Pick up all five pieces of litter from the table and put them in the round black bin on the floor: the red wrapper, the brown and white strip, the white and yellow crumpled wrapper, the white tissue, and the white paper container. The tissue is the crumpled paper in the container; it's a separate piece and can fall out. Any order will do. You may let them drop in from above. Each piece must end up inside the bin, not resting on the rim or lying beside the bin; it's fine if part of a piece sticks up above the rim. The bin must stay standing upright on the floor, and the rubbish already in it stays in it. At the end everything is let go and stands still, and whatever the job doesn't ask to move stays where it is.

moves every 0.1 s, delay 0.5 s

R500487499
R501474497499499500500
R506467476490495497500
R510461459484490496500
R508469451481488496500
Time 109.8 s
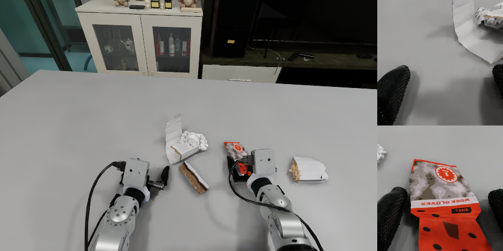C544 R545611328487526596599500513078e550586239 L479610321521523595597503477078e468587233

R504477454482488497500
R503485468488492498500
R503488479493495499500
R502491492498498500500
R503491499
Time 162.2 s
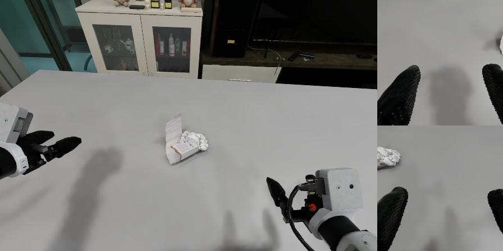C544 R556585295491535593600500510077e562581213 L443575317532543584594497465058e432559235

L536506517500514502500
L525500513501510501500
L513494508503506501500
L509490506503504500500
L507487505504502500500
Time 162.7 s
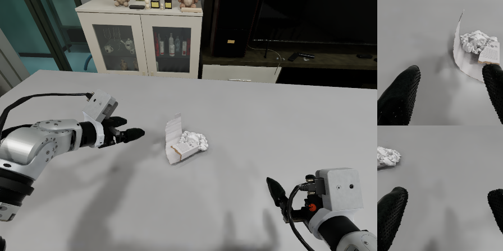C544 R556585295491535593600500510077e562581213 L473584330561548563574493434058e440561256

L506486506504502500500
L507485506504502500500
L507486505504502499500
L505490504503502499500
L504493502
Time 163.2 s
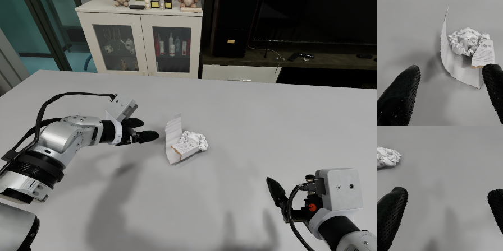C544 R556585295491535593600500510077e562581213 L478587332565550558570492429058e444561262

L503495502
hold
hold
hold
hold
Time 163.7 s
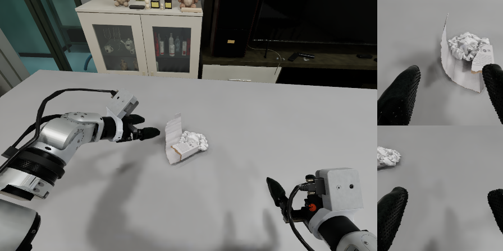C544 R556585295491535593600500510077e562581213 L479584333566548558568495427058e445560262

hold
L505507504500496500485
L509514508500493500485
L514524515499490501492
L515530520499488501500
L514528522499490502500
L512522522500494502500
L508517518500497502500
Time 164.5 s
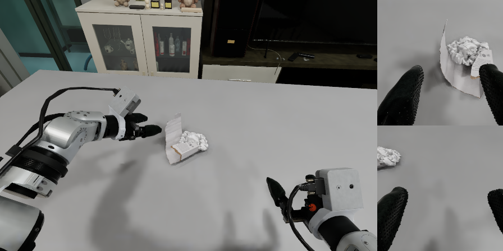C544 R556585295491535593600500510077e562581213 L482585335565546560570494429044e447561264

L507516515
L503512509
L502509505
L499506502
L501503500
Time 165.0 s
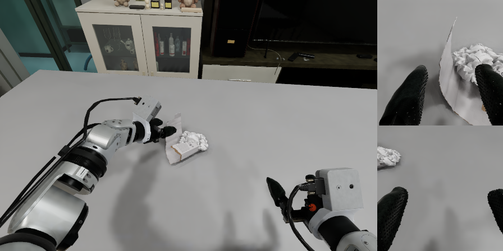C544 R556585295491535593600500510077e562581213 L490595344558547567578493437044e458564269

hold
hold
hold
hold
hold
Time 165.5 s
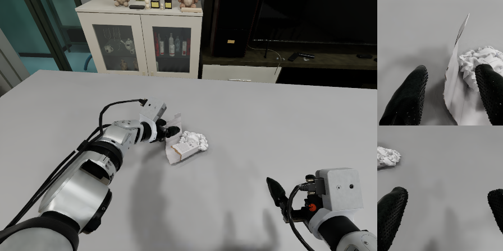C544 R556585295491535593600500510077e562581213 L491598347557548567579493439044e464561273

hold
hold
hold
hold
L500500500500500500467
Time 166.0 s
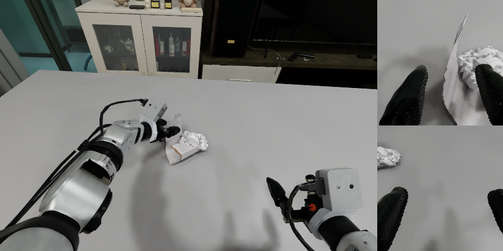C544 R556585295491535593600500510077e562581213 L492598346557548567578494438044e464561273

L500500500500500500467
L499500500500500500480
L500500500
hold
hold
hold
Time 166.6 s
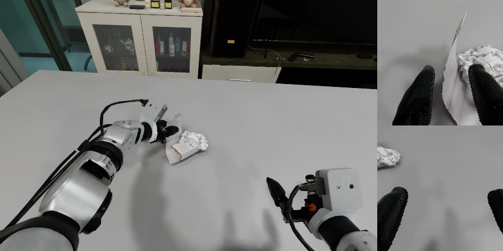C544 R556585295491535593600500510077e562581213 L492598346557548567578494438014e464562273

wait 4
L500500500500498500500
L500500501500497500500
L500499501501494500500
L499498502501490500500
L500497501500488499500
L499495502500487499500
L499495502500488499500
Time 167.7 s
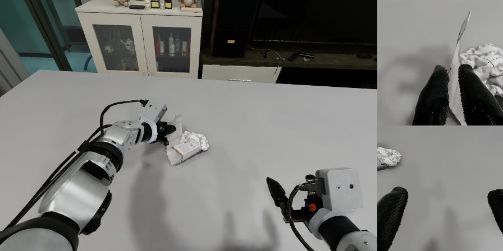C544 R556585295491535593600500510077e562581213 L492599346556549567579495438011e463563272

L500496502501488498500
L500497501501487498500
L500497501501487499500
L500497501500489499500
L499497501500491499500
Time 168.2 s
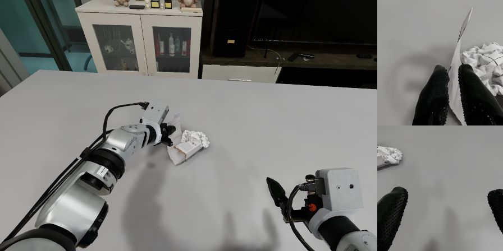C544 R556585295491535593600500510077e562581213 L491599346543549576588496452011e463566269

L499498501500493499500
L499498501500495499500
L500499500500503499500
L501499499500510499500
L501500499500516499500
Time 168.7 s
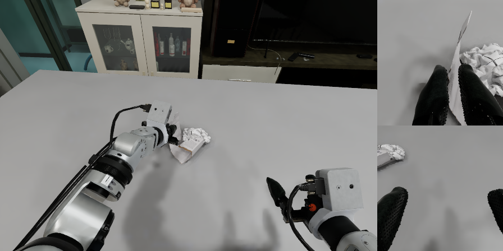C544 R556585295491535593600500510077e562581213 L491599347530549582595496468011e464569268

L502499500501519500500
L501500500501520500500
L501500499500519501500
L500501499500514501500
L498502499500510501500
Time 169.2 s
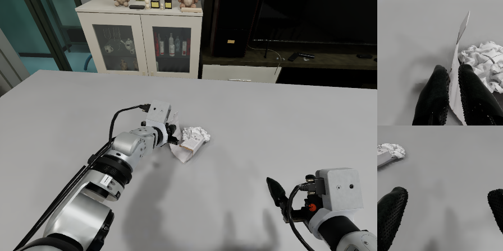C544 R556585295491535593600500510077e562581213 L491598347536549580592494461011e464568268

L498502500500505500500
hold
hold
L500498501
L501498501
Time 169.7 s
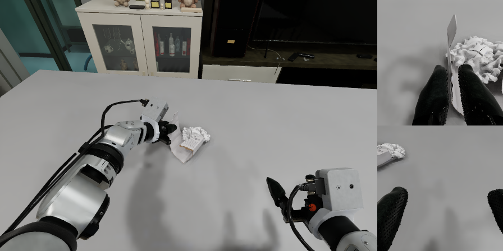C544 R556585295491535593600500510077e562581213 L492598346555548568580495440011e463563272

hold
hold
hold
hold
L500500500500500500489
